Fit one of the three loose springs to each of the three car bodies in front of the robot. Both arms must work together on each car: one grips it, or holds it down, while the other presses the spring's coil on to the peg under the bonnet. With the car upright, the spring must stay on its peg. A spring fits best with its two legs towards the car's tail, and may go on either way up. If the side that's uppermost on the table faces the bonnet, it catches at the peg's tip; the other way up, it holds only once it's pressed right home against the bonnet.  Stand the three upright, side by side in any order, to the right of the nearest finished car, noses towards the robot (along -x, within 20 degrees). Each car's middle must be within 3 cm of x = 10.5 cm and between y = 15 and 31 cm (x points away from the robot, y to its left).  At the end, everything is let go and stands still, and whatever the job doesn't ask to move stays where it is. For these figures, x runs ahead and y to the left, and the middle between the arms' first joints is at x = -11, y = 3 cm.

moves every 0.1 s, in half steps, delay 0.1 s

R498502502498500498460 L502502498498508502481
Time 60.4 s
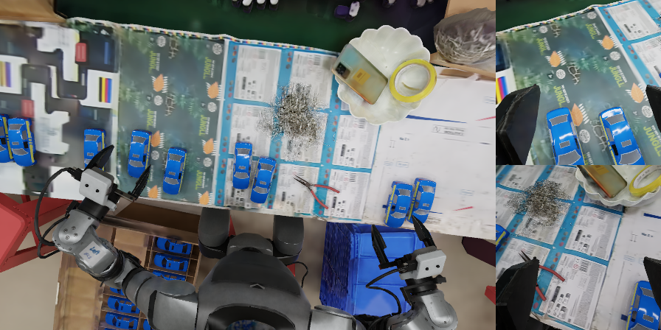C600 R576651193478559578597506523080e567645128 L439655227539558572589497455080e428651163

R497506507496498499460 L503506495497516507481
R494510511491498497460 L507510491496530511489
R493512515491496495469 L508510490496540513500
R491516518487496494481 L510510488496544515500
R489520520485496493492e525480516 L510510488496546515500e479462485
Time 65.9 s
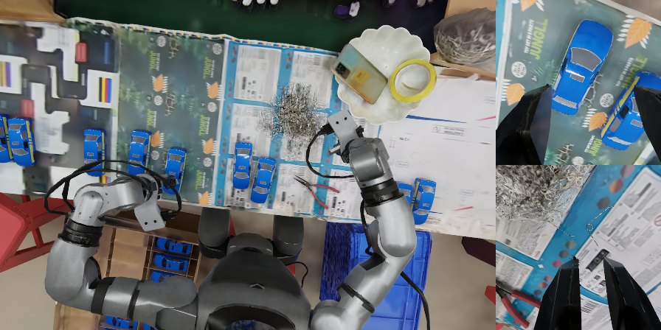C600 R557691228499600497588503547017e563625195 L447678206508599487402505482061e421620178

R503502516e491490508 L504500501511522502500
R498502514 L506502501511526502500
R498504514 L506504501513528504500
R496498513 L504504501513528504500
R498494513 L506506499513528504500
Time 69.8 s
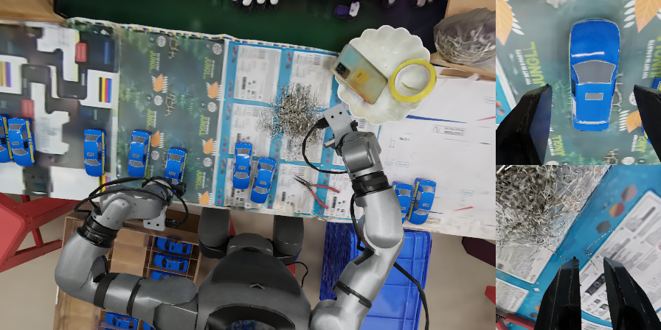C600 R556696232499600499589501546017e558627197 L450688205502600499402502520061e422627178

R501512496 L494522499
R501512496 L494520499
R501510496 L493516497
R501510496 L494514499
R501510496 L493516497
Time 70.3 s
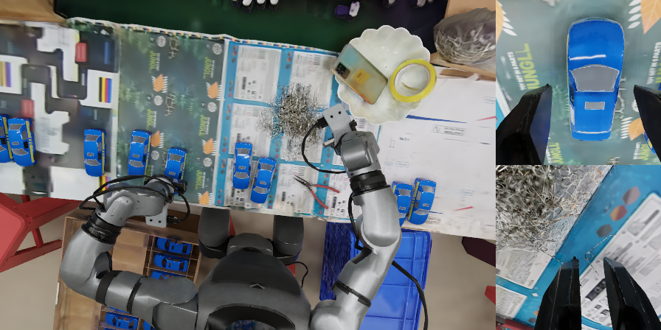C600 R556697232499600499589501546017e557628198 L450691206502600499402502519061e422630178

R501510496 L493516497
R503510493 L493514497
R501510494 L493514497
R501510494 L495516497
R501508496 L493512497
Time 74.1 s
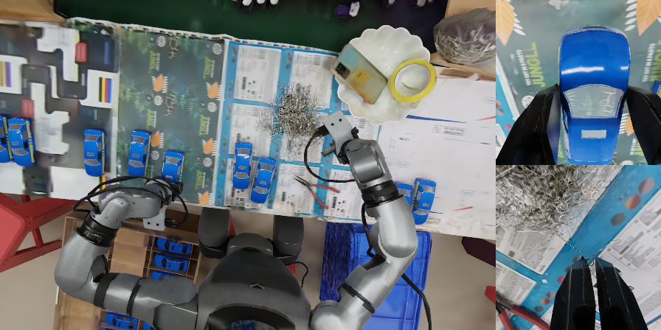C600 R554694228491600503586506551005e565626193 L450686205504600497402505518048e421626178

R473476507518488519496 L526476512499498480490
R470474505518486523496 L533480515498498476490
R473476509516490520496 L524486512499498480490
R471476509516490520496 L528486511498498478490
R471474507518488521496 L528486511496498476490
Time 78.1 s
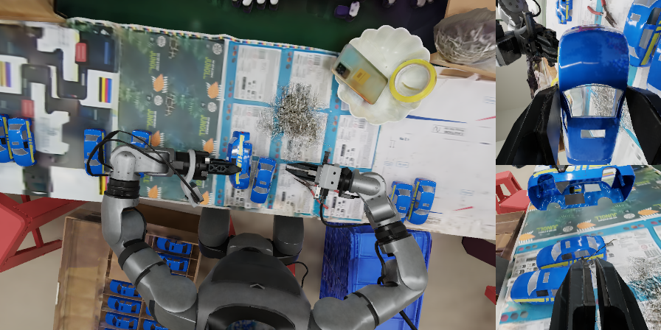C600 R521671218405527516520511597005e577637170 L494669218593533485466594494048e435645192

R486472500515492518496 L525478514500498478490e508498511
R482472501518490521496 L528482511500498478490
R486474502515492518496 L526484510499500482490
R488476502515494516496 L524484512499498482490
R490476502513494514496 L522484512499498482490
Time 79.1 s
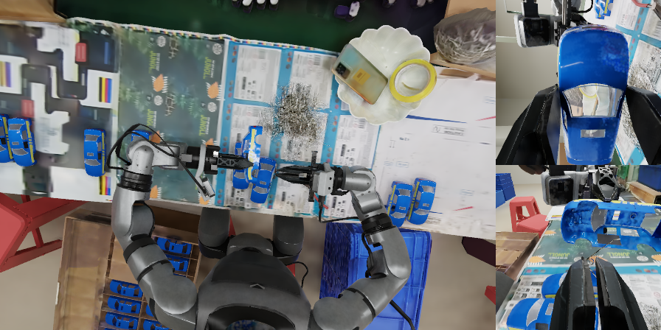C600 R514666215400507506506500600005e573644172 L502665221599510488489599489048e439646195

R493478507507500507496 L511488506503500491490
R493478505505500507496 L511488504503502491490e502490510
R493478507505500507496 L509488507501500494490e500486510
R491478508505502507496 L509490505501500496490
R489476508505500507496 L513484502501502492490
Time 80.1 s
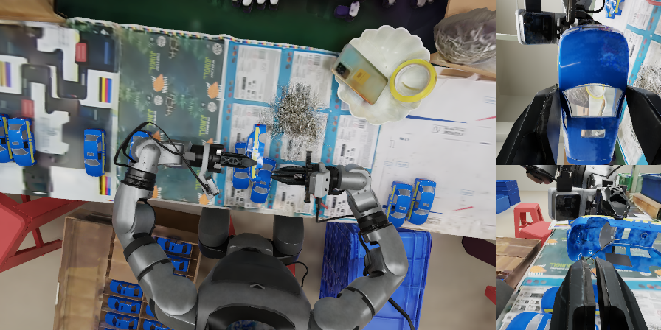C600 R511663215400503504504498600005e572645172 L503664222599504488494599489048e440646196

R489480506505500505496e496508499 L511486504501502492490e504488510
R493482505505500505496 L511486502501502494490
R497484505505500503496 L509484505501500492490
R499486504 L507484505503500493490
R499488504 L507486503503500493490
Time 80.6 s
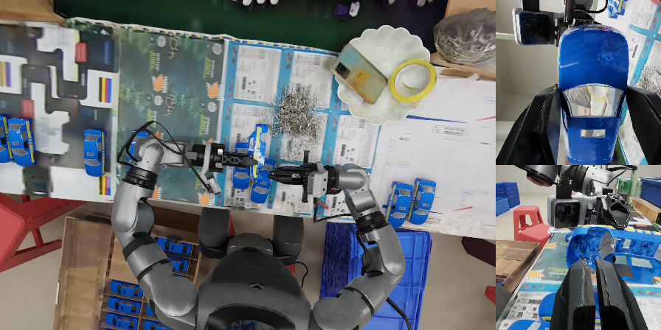C600 R510662215400501504504498600005e571646172 L504664222599502488496599488048e440645197

R499486504 L507488503
R499486504 L507488503
R499488504 L504490501
R500494502 L504490501
R500496502 L502494502
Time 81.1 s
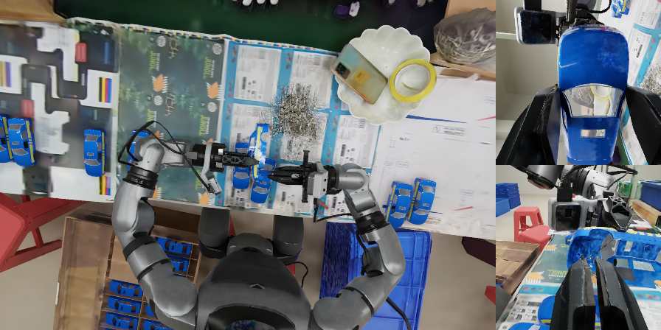C600 R510661215400500504504496600005e571646172 L505663223599501489498599489048e440645197

L502496502
hold
hold
hold
R500502500503500504496
R498506500505500505496
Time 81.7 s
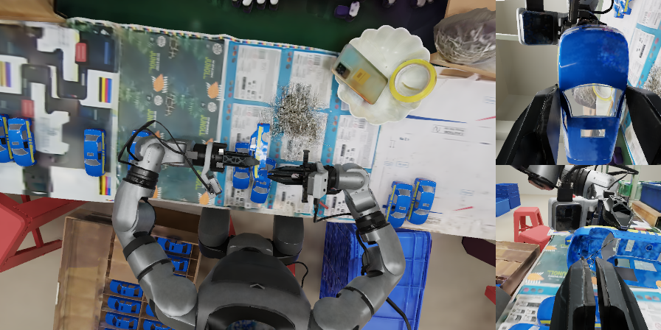C600 R510660216400500504504496600005e571646173 L505663223599500488499599490048e440645197

R498508500507500507496
R497508496
R497508496
R495506497
R495506497
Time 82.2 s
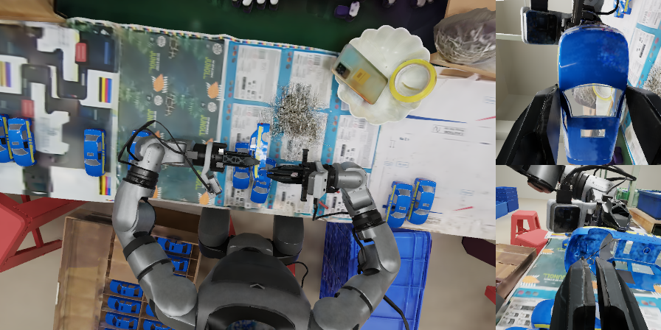C600 R509661216400496504505493600005e569648173 L505663223599500488499599490048e440645197

R495506497
R493504497
R491504497
R489504498
R487504496
R487504496
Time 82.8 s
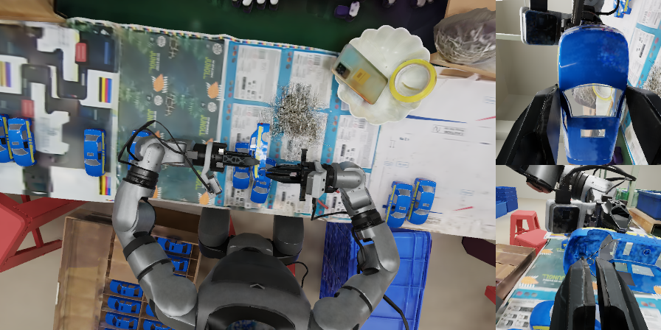C600 R509661216400496505505492600005e569648173 L505663223599500488498599490048e440645197

R487506496
R487506496
R485506494
R483504495
R500500500500500500496
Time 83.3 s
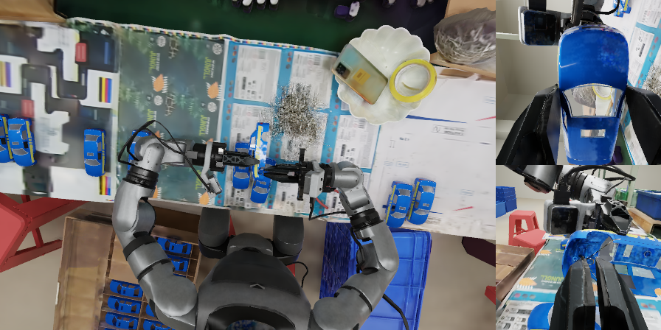C600 R508661217400496506506492600005e569648173 L505663223599501489498599490048e440645197

R500500500
L501498496
hold
hold
hold
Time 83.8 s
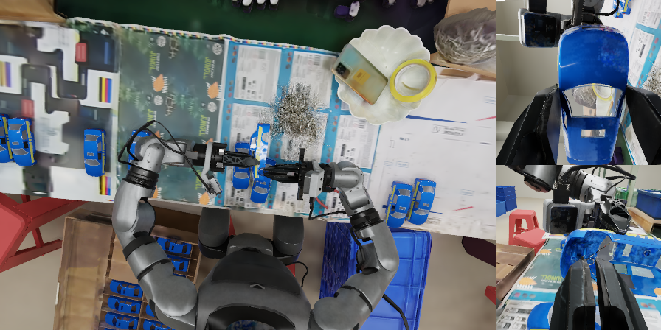C600 R508661217400496505505492600005e569648173 L505662223599501488498599490048e440645197

hold
hold
hold
hold
R501502496
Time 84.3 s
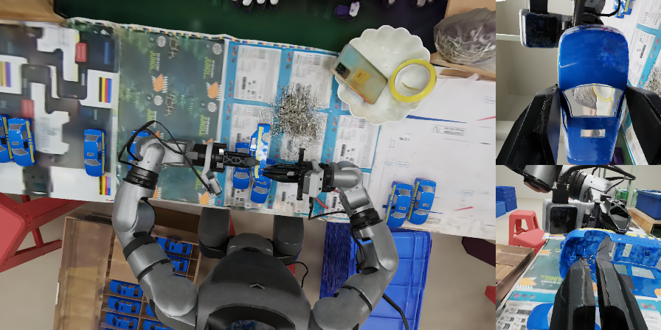C600 R507661217400496505506492600005e569648173 L505662223599500488499599490048e440645197

R505502493500498498496
R507502491
R508504488497496496496
R507504491
R503504493
R501502496
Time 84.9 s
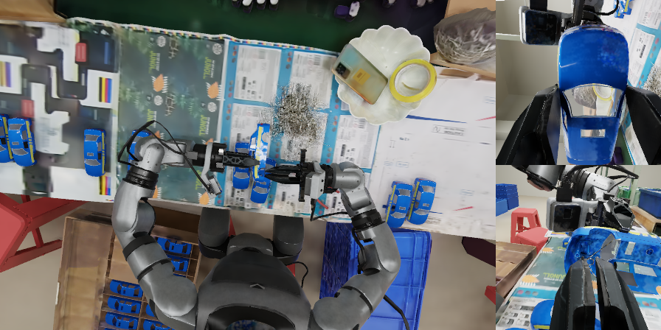C600 R508661216400498504504492600005e569647173 L505662223599500488499599490048e440645197

R500502498
R496502499
R494502499
R492502499
R490500500
R487500498
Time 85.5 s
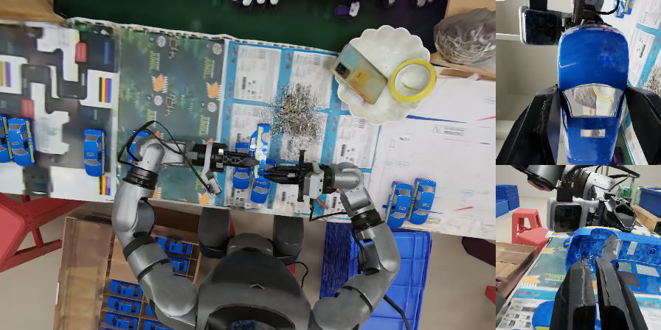C600 R507661216400497504504493600005e569647173 L505662223599500488499599490048e440645197

R489500498
R489500498
R488502500
R488502500
R488502500
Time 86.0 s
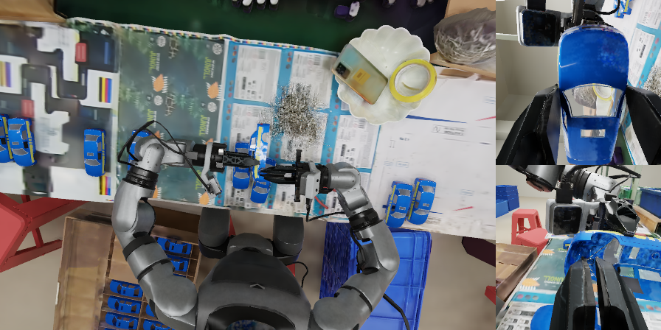C600 R505661216400497504504493600005e569648174 L505662223599500488499599490048e440645197

R490500500
R487500498
R487500498
R489500498
R490500500
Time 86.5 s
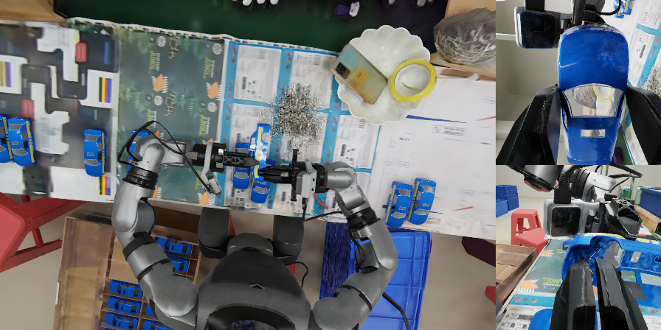C600 R504661216400498504504493600005e568648174 L505662223599500488499599490048e440645197

R488500500
R489500498
R490500500
R489500498
R491500497
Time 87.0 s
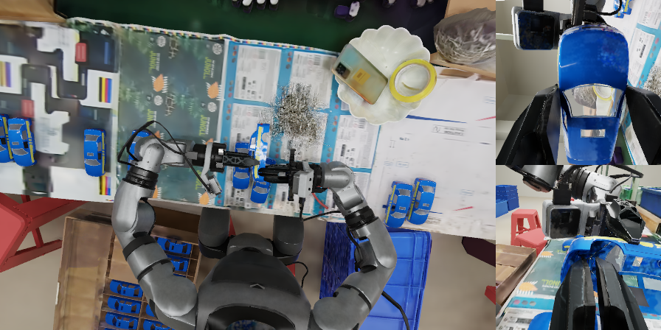C600 R502661216400498504504493600005e568648175 L505662223599500488498599490048e440645197

R491500497
R493500497
R493500497
R493500497
R493500497
R500500500
R500500500
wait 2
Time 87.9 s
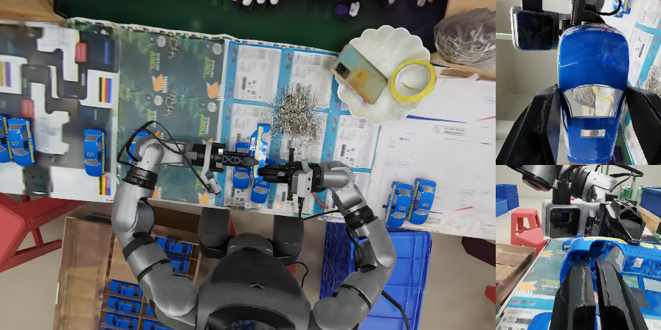C600 R502661216400498504504493600005e567648175 L505663223599501489498599490048e440645197

hold
R496500501500502498496
R492500499497504496496
R492500499
R491500497
R500500500
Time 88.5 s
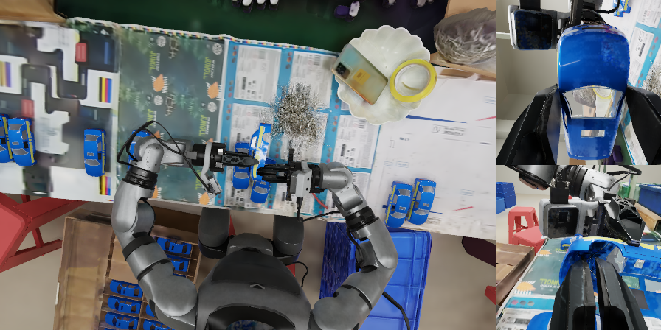C600 R501661217400500506506494600005e568648175 L505663223599501489498599490048e440645197

hold
hold
hold
R500500500500500500514
R498500500500500500509
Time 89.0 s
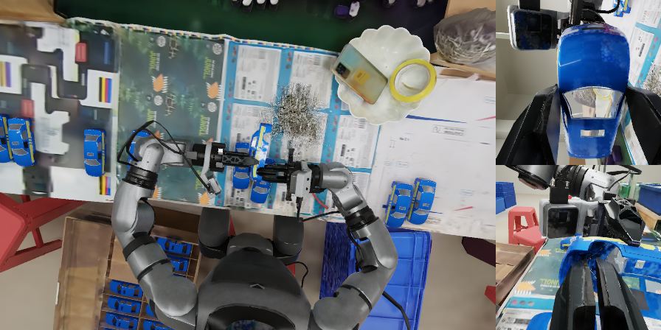C600 R502661217400500506506494600007e568648175 L505663223599501489498599490048e440645197

R498500500500500500506
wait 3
R502500498
R508500497 L498500502
R508500497 L494500503
R508500497 L490500504
R508500501 L487502506
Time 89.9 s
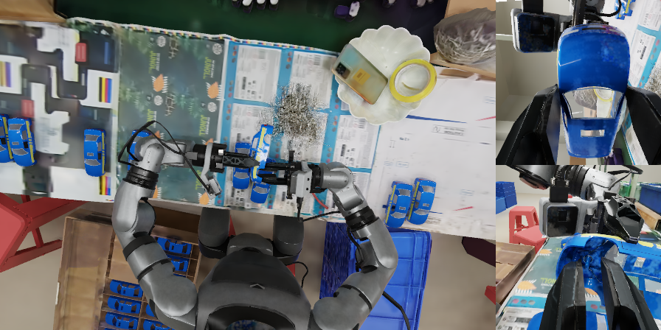C600 R502661216400500505505494600013e568648175 L505662222599499488500599490048e440645197

R510500500 L483506505
R511500502 L481506505
R511500504 L483506507
R511498504 L481506507e493482505
R511498504 L481506507e493480505
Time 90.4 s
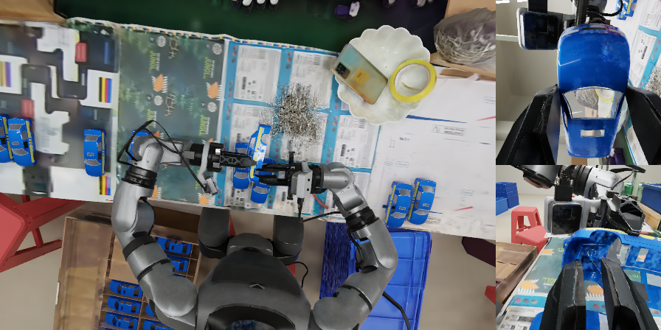C600 R502661216400500504504494600013e568648174 L503661223599498487501599490048e440644198

R511498504 L481510505499498506490
R509498503 L484506503
R509498503 L481506507
R506500501 L479508508499498506490
L481506507499498506490
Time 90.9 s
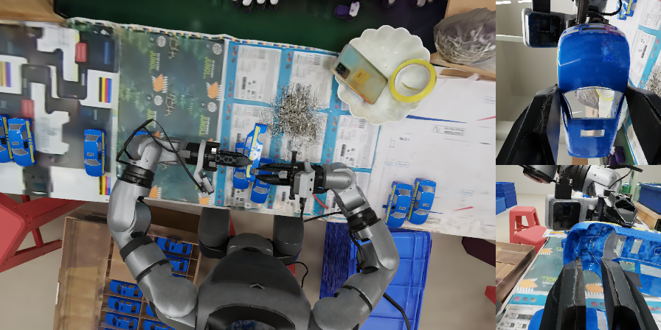C600 R504661216400500505505494600013e569648174 L501662223599498487501599490048e439642198

L485508505499498506490
L487508504501498506490
L489506506501498506490
L489506506501496506490
L491506506499496506490
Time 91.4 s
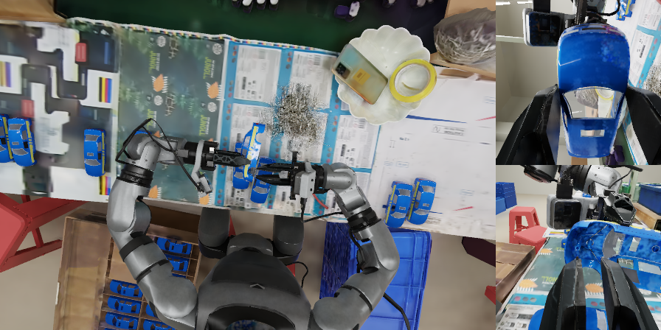C600 R504661216400500505506494600013e569648174 L500662223599499487500599490048e439641199

L494506503
hold
hold
hold
R507504503497504492506 L487506498501500508490
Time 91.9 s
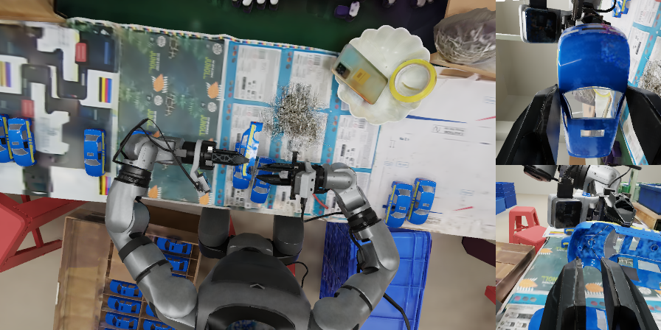C600 R504661216400500506506494600013e569647174 L499662224599501488498599490048e438640198

R513508506493508485506 L479508497503500516490
R517512505488510480500 L473512495504502522490
R517512505486508480500 L474510490504502524490
R517514505486508478500 L472510491504502526490
R511508504489506486500 L483504493505502517490
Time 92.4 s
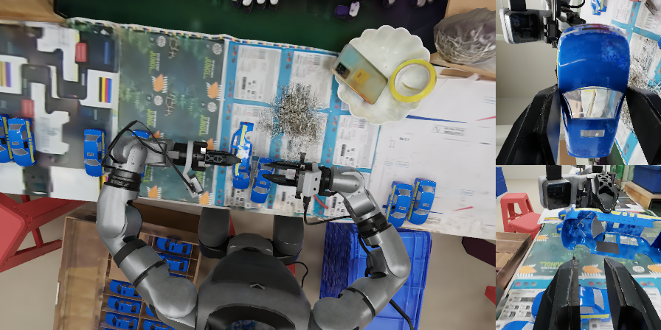C600 R508663218402514512512500599018e573643172 L493665223598517489482598492048e435638197

R511510504489508484500 L480508491503504518490
R513512506489508484500 L478508492505504519490
R519514507488510478500 L470510493504502524490
R513510504491508483500 L479508494505502517490e487470496
R515510504489508482500 L479508496503502520490e489468496
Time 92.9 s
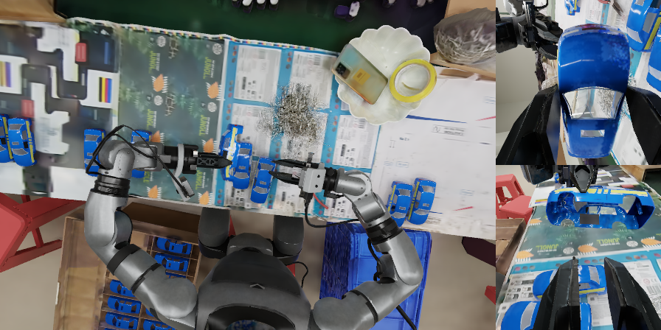C600 R512666219405528517519505598018e576637172 L487667222594532488467594495048e432633195

R515512506489508482500 L477514494504502522490
R522514508488510478500 L472514491504500524490
R515512506489508484500 L477510494503500520490
R517512505489510482500 L477508496505500519490
R517514507488510480500 L477510496504502522490
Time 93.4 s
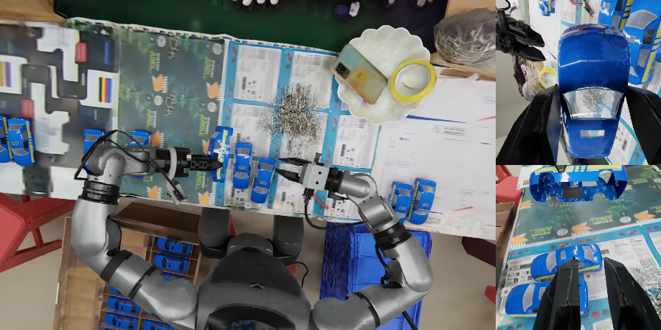C600 R516668220411541520526510596018e578633172 L482669221588547489453588498048e429628193

R524514508488510478500 L469512495506502525490
R517514505489508484500 L477508496503502520490
R519514505489510482500 L477510494503502520490
R521514506488510480500 L475510494504502522490
R526514508488512476500 L469512495506500525490
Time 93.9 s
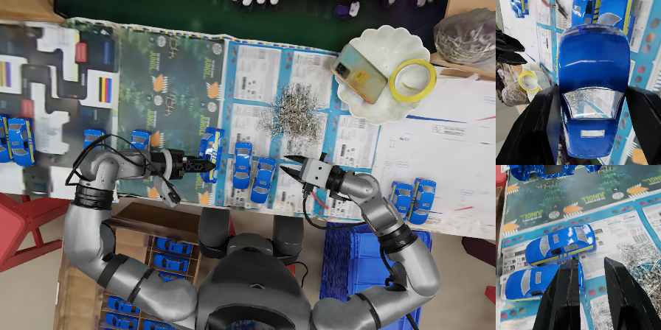C600 R520670222420557522535513593018e579629173 L475672219577563490437578501048e427625191

R521514506491510481500 L475510496505500519490
R521514506491510481500e499498504 L475510498505500519490
R524514508490510479500 L473510499506502521490
R526510512490510475500 L467512498506500525490
R522508510493508481500 L475510496504500522490
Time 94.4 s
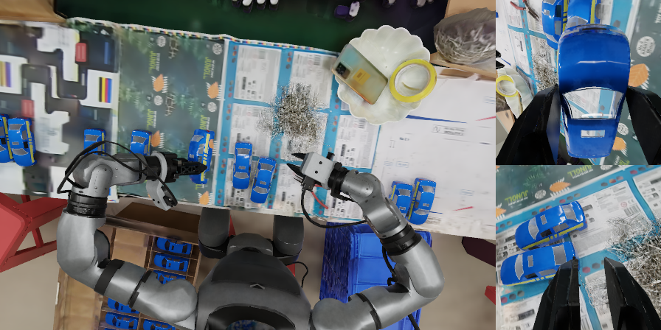C600 R525673223431569522543515589018e578627175 L468674218566575491425566504048e426622189

R520510509491510481500 L475510496504500522490
R521514506488510480500 L473510499504500522490
R524514510488512476500 L467512498506500525490
R521514506491510481500 L473510499506500521490
R523514506491510481500 L473510499506500521490
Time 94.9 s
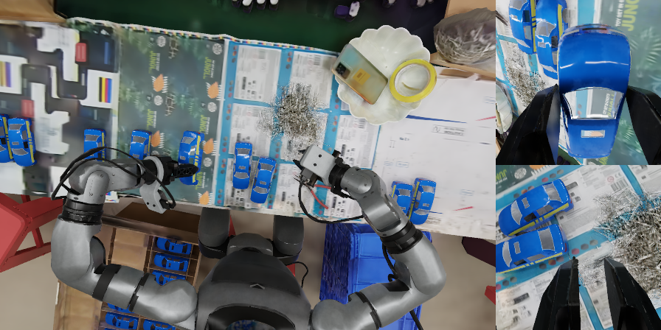C600 R528675224442579520550515585018e577625178 L463676217554584493416555506048e425619187

R526514508488510480500 L471512499504500524490
R528514511488512476500 L467514498506500525490
R524512508491510481500 L473510499505500519490
R526514508491512481500 L471510499506500521490
R526512510490512479500 L469514495504500524490
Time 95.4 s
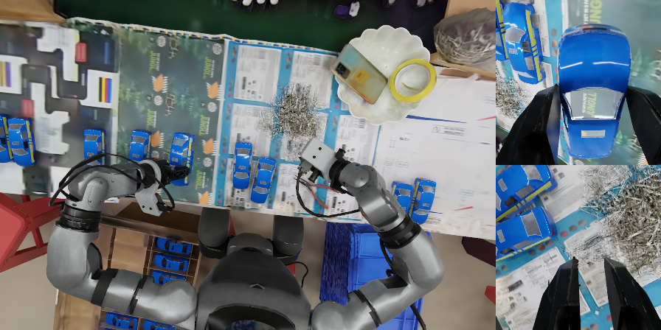C600 R533677225454587517557514581018e575624182 L458678216541591495409541509048e424618185

R526512512488512476500 L465514496505500528490
R526510508490510479500 L471510499504500522490
R528512507490510479500 L471510499504500522490
R528512509490512477500 L467512500506500523490
R528512511490512475500 L463512498507500527490
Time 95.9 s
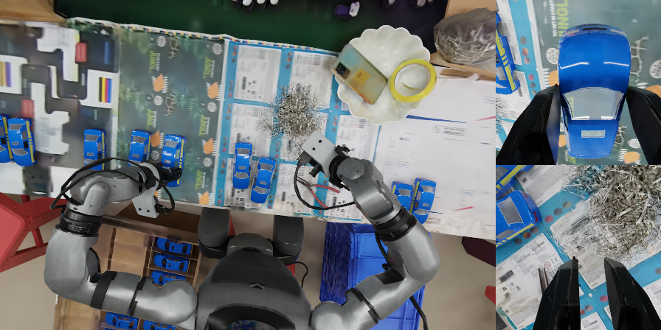C600 R536680226467594512564512576018e572623186 L451680215525597497404525510048e424617184

R526510510490510479500 L469510499506500521490
R528508507491510481500 L469514497504500522490
R528508509492510479500 L467518496504500524490
R532510511492512475500 L462522494505500528490
R531508513492510477500 L465520498506500525490
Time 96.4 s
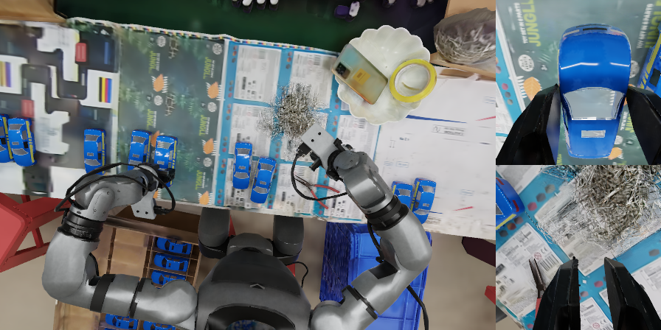C600 R540682226480598506570510571018e568623191 L446682214510599500401510512048e423616183

R528512511494510479500 L474524500505500517490
R526514512495508481500 L480528501504500511490
R524516510495506483500 L482532501502500510490
R524514510497506484500 L488530502501500508490
R522514510497506484500 L490528504501500506490
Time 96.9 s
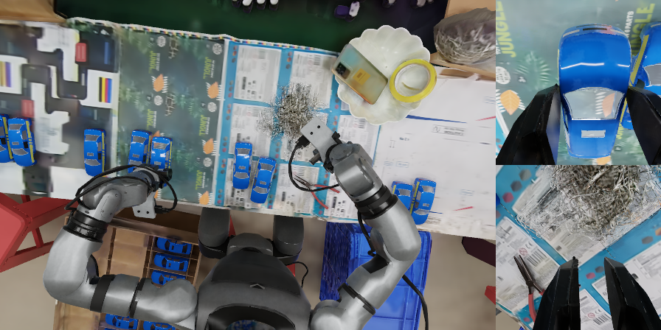C600 R544685227491600501574506567018e563623195 L444687213503600501401503511048e423617183

R520510511498506486500e482490513 L488526502
R522510510499506484500e482486513 L488524502
R515506507500504490500 L489518504503500506490
R511510504499502494500 L490516504
R507508507 L490516504
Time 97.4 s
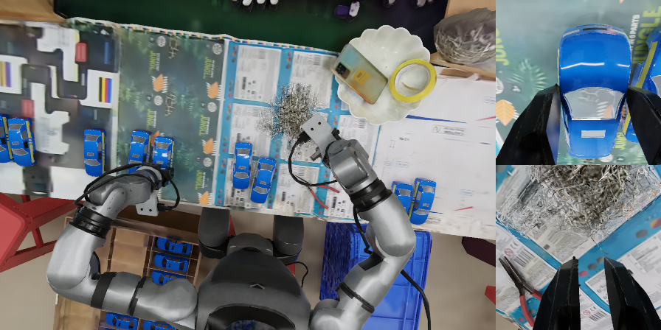C600 R546688228497600498576504564018e561623196 L443691213503600502401503511048e423619184

R506508509 L492516501
R508508509503500495500 L492516501
R509510507503500493500 L490514502
R512510508503500493500 L490514502
R510508508503500493500 L490514502
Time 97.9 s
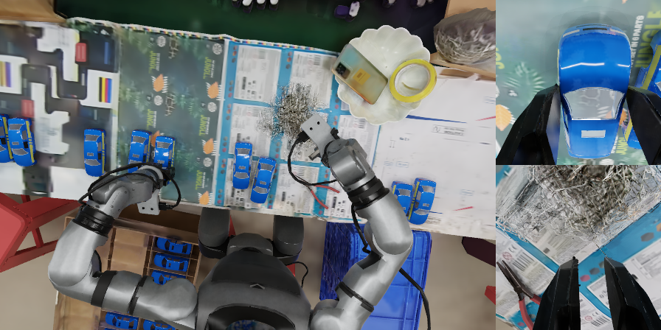C600 R545690227496600498576504564018e560624197 L444693213503600502401503512048e424620184

R512508508503500493500 L490514502
R509508507501500494500 L490514502
R512508508503500493500 L492514501
R512508508503500493500 L490514502
R512508508503500493500e493494505 L492514501
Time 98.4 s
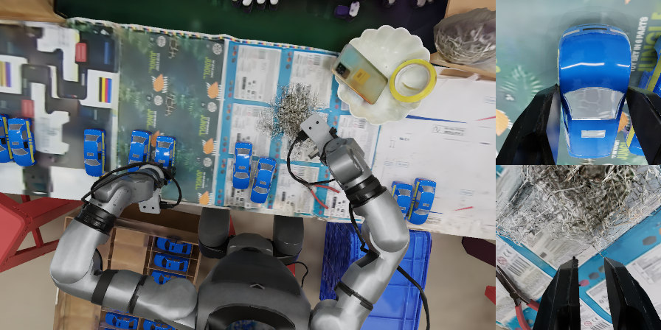C600 R545693227497600497577504564018e560625197 L444695213503600502401503511048e424621185

R512508508503500493500e491494506 L490514502
R507510505 L490514502
R505506507 L490512502
R507502507 L490510500
R509498505 L491508497
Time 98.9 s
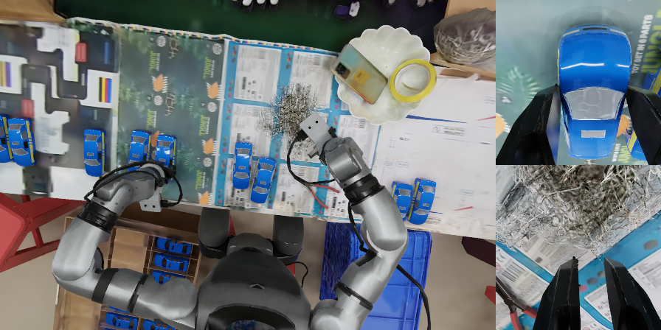C600 R546694228498600498577503564018e559625197 L444696214503600503401503511048e424622185

R509498505 L491506497
R509498505 L491506497
R509498507 L491506497
R507498505 L492506499
R505498505 L494504499
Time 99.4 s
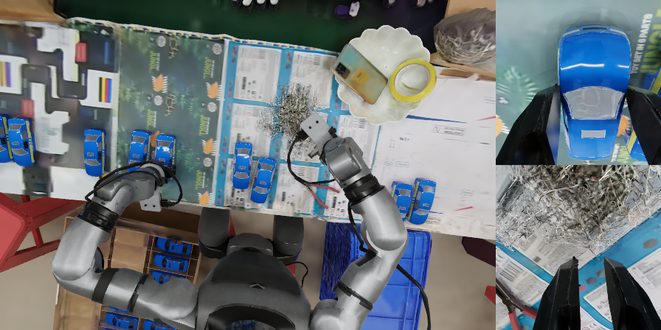C600 R546694228499600498577502564018e559625197 L443697214502600503401502511048e424622185

R503498504 L496502499
R503498504
hold
hold
hold
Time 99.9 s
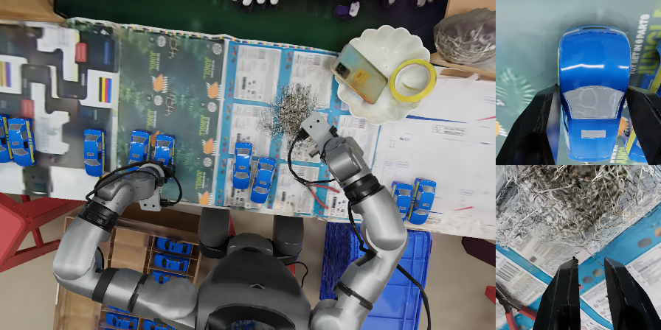C600 R547694229500600499577501564018e559625197 L443697214502600503401501511048e424622185

hold
L500500500500500500514
L500500500500500500508
L500500500500500500506
hold
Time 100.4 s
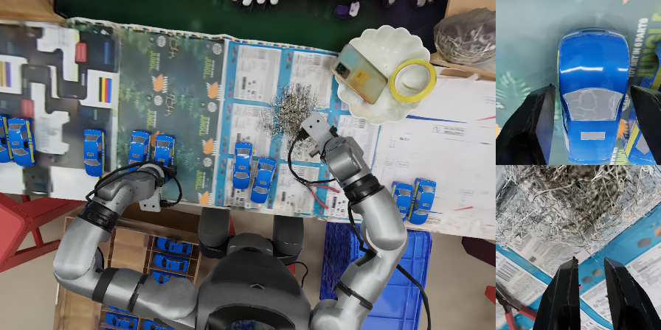C600 R547694229500600499577501564018e559625197 L442698213501600503401501511056e424622185

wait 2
R498502500 L500486502
R500504500 L500474502
R500506500 L502466502
R500508500 L510468498
R500508498 L515470495
